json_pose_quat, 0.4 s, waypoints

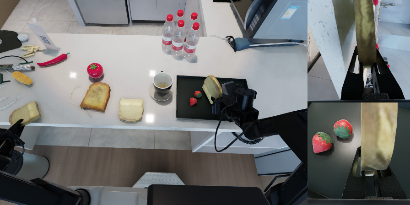R 422 -213 63, 77 27 -58, 34 -94 1, 10. L 283 622 39, 97 -6 -24, 24 -2 97, 10. Camera 73 45 693, 45 2 -89, 4 -100 0
{"right": {"position": [0.422, -0.213, 0.063], "rotation": [0.075, -0.877, -0.153, -0.450], "gripper": 0.010}, "left": {"position": [0.283, 0.622, 0.039], "rotation": [0.448, 0.574, 0.540, 0.422], "gripper": 0.010}}

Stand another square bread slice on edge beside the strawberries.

{"right": {"position": [0.418, -0.205, 0.049], "rotation": [0.076, -0.879, -0.152, -0.446], "gripper": 0.007}, "left": {"gripper": 0.009}}
